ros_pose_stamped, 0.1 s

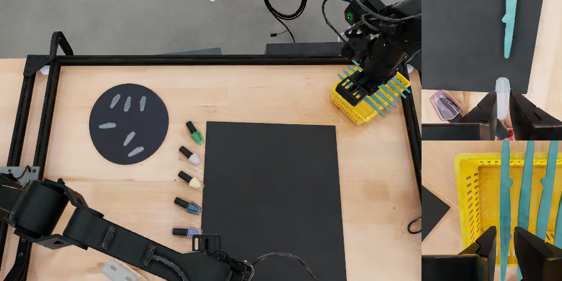R 243 -301 89, -3 -2 -100, 65 -76 0, 13. L -167 45 46, 0 3 -100, -100 -1 0, 8. Camera -192 23 887, 37 2 -93, 1 -100 -2
right_pose: {position: {x: 0.2432, y: -0.3011, z: 0.0886}, orientation: {x: 0.938, y: 0.345, z: -0.017, w: 0.004}}
right_gripper: {position: 0.0126}
left_pose: {position: {x: -0.1668, y: 0.0455, z: 0.0461}, orientation: {x: -0.709, y: 0.705, z: 0.011, w: 0.007}}
left_gripper: {position: 0.0076}

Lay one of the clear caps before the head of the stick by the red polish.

right_pose: {position: {x: 0.2431, y: -0.3010, z: 0.0886}, orientation: {x: 0.939, y: 0.344, z: -0.018, w: 0.005}}
right_gripper: {position: 0.0119}
left_pose: {position: {x: -0.1787, y: 0.0476, z: 0.0453}, orientation: {x: -0.697, y: 0.717, z: 0.010, w: 0.008}}
left_gripper: {position: 0.0003}
